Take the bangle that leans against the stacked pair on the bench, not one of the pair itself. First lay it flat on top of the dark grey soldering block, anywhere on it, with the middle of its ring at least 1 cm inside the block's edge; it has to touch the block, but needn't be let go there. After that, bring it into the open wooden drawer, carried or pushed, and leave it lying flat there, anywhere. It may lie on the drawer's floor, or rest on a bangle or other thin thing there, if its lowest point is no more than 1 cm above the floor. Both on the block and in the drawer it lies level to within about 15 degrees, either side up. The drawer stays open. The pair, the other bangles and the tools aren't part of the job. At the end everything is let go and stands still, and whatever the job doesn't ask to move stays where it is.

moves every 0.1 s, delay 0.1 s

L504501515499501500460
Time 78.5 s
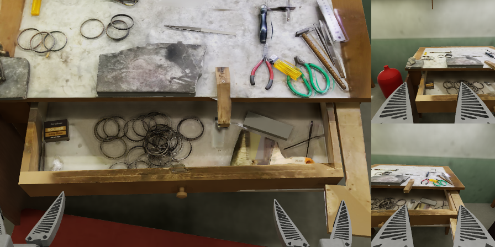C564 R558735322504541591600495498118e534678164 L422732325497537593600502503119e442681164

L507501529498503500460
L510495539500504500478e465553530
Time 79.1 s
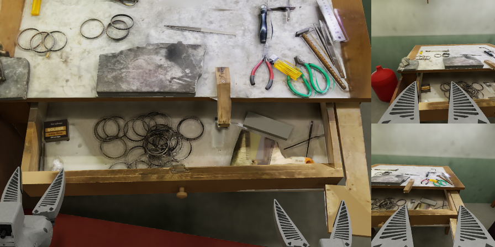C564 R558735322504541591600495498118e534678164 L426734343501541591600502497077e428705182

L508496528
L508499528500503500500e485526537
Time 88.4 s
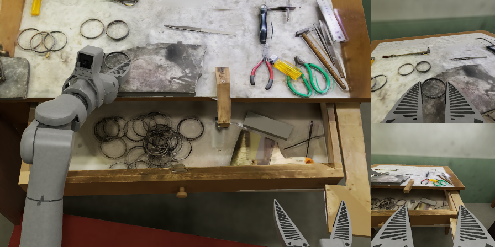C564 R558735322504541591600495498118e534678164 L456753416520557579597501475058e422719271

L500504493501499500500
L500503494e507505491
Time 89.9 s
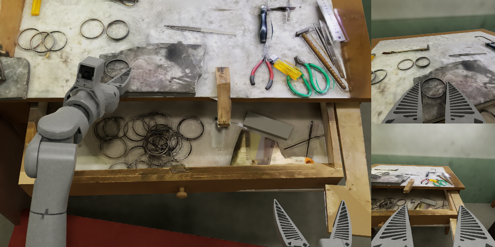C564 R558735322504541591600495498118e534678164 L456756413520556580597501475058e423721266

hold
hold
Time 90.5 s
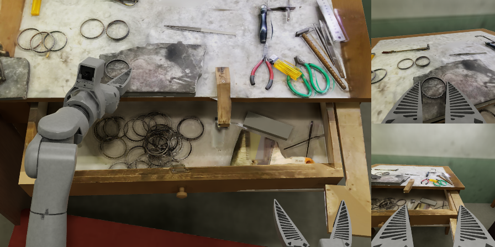C564 R558735322504541591600495498118e534678164 L455756412519557580597501477058e424722266

L482482472499493500500
L480493470499493500500
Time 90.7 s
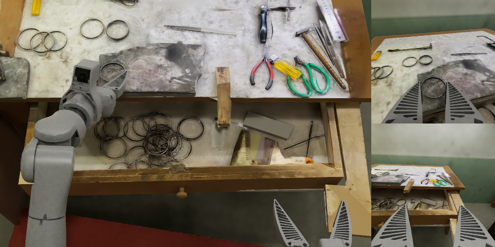C564 R558735322504541591600495498118e534678164 L452752407515558580598501481058e425723263

L481501466498493500500
L487500477499495500500
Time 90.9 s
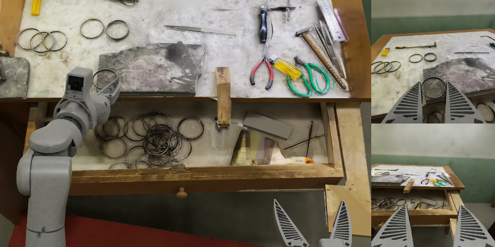C564 R558735322504541591600495498118e534678164 L448752400511559580599500486058e426724258

L487502478499495500500
L482504473499494500500
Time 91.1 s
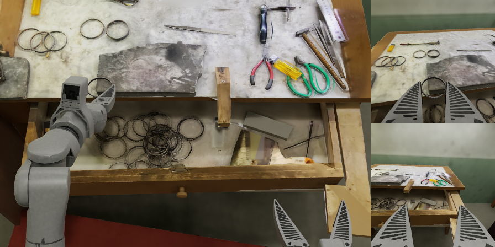C564 R558735322504541591600495498118e534678164 L445753396508560580599500489058e427725254

L480506468498493500500
L487505477499496500500
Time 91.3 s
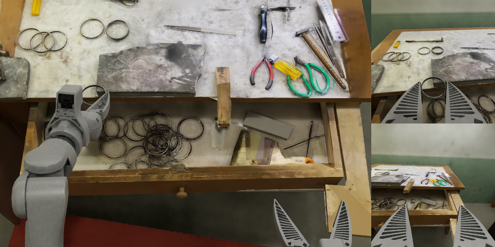C564 R558735322504541591600495498118e534678164 L441755390505561579600500494058e428726250

L489513485499497500500
L487522487500496501500e511502477
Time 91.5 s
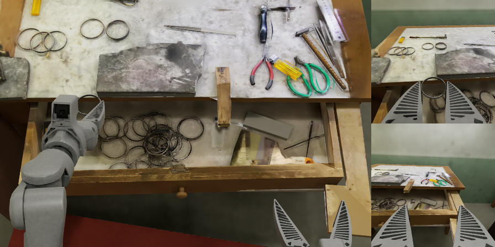C564 R558735322504541591600495498118e534678164 L439757387503562579600500496058e429727245

L486529485499496501500e513502473
L494522489
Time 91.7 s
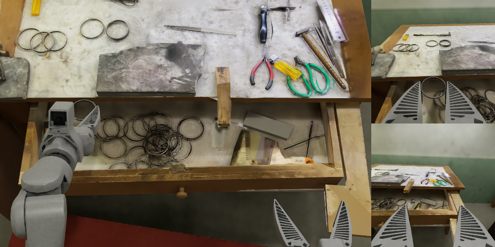C564 R558735322504541591600495498118e534678164 L435763384499562578600501500058e431727240

L497523498499498499500
L496529505
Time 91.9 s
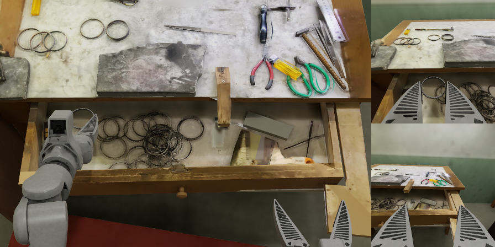C564 R558735322504541591600495498118e534678164 L435766384499562578600501501058e432727239

L496536506499498500500
L498524504
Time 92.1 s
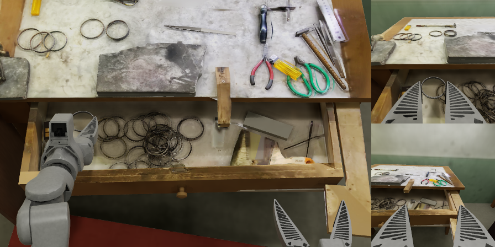C564 R558735322504541591600495498118e534678164 L433774385497563577600501502058e433727238

L500519513e493500507
L499521522e490500515
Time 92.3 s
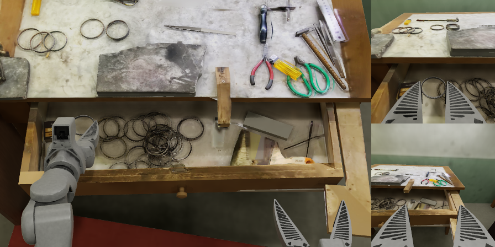C564 R558735322504541591600495498118e534678164 L434778386498564577600500503058e433727239

L495523526501499501500
L498518530
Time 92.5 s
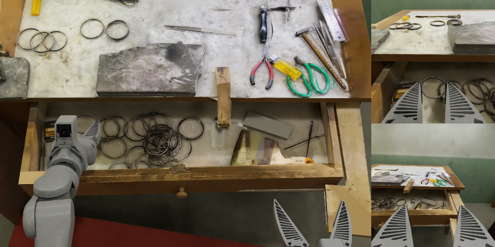C564 R558735322504541591600495498118e534678164 L432784390497564577600501503058e431727242

L501515533
L502510532e489496528
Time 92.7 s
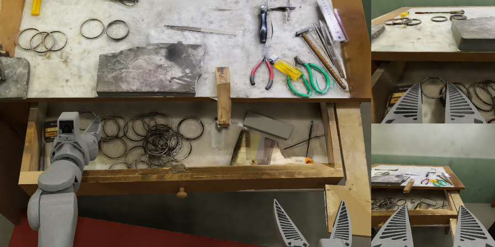C564 R558735322504541591600495498118e534678164 L432789396496564577600501504058e431727247

L501505523e488496520
L498504518
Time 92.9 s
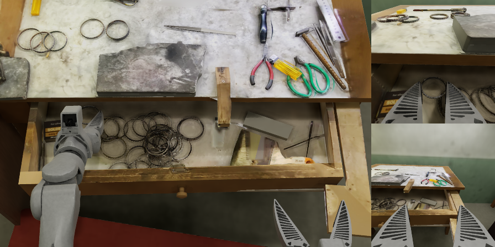C564 R558735322504541591600495498118e534678164 L433791400496564577600501504058e429726251

L500506515
L501506514
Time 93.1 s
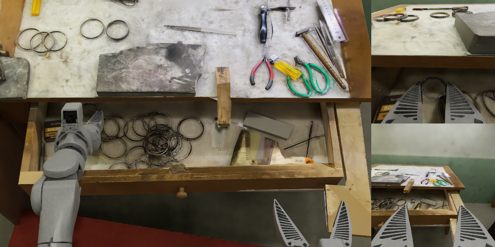C564 R558735322504541591600495498118e534678164 L433793403497564577600501504058e428726254

L500504512
L500503510
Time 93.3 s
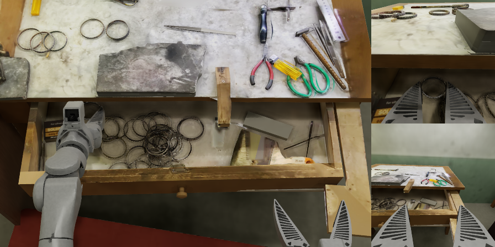C564 R558735322504541591600495498118e534678164 L433794405497564577600501504058e428725256

L499500507
L499500505
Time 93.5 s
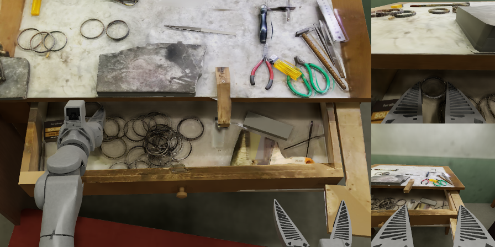C564 R558735322504541591600495498118e534678164 L433795406497564577600501504058e428725257

L499501504e493499503
L499502504e492499503
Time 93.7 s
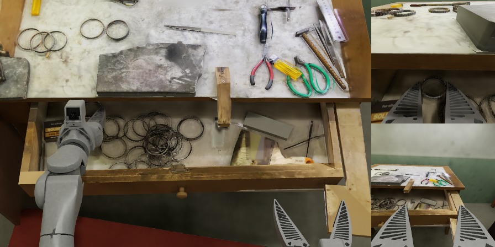C564 R558735322504541591600495498118e534678164 L433796406497564577600501504058e427725257

L499501504
L501500504
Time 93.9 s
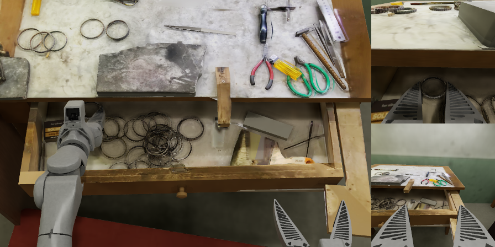C564 R558735322504541591600495498118e534678164 L432797406496563577600501504058e426725258

L502500503
L502501502
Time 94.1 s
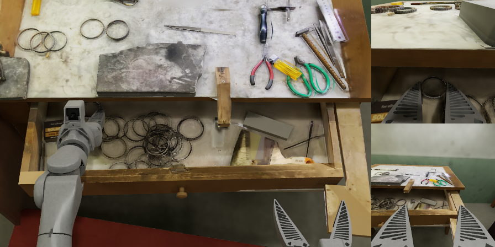C564 R558735322504541591600495498118e534678164 L432797406496563577600501504058e426724258

L502500502
L502499502
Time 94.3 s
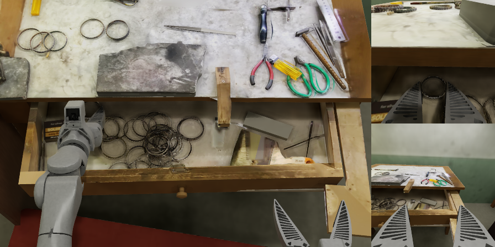C564 R558735322504541591600495498118e534678164 L432798407496563577600501504058e426724258

L502499501
L502499501
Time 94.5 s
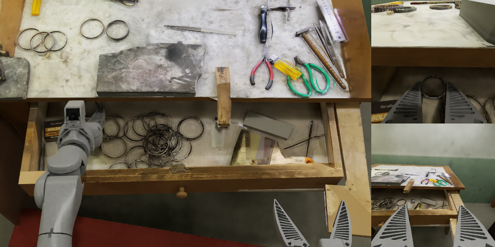C564 R558735322504541591600495498118e534678164 L432798407496563578600501504058e426724258

L502499501
L502499501
L502499501
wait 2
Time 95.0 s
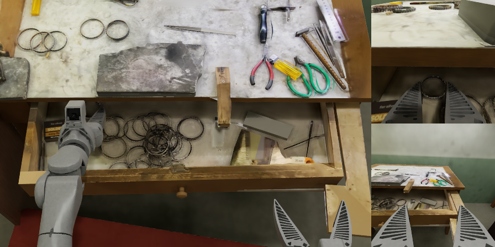C564 R558735322504541591600495498118e534678164 L433798407496563578600501504058e426724258

hold
hold
L500499500500500500516
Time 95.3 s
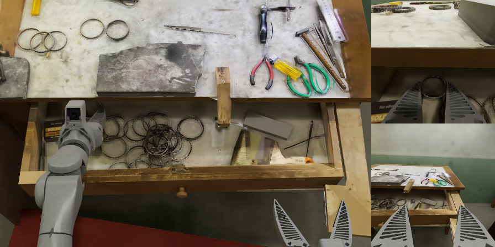C564 R558735322504541591600495498118e534678164 L433797407496563578600501504058e426724258

L500499500500500500516
L500500500500500500510
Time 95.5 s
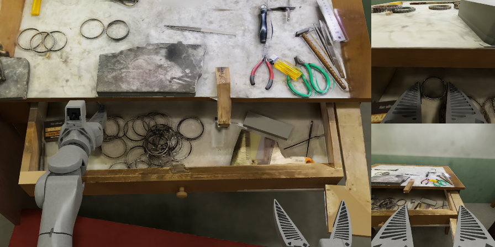C564 R558735322504541591600495498118e534678164 L433797407496563578600501504072e426724258

hold
hold
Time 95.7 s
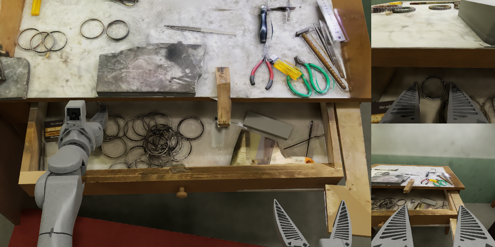C564 R558735322504541591600495498118e534678164 L433797407496563578600501504072e426724258

hold
L500489496
L500478492
L500470480
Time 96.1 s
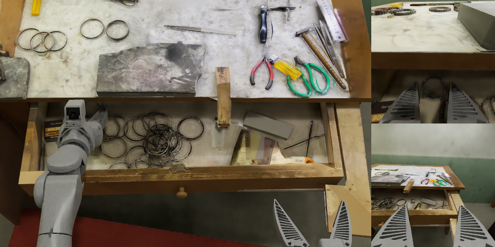C564 R558735322504541591600495498118e534678164 L433793406496563578600501504072e426725256

L500469469
L499470460
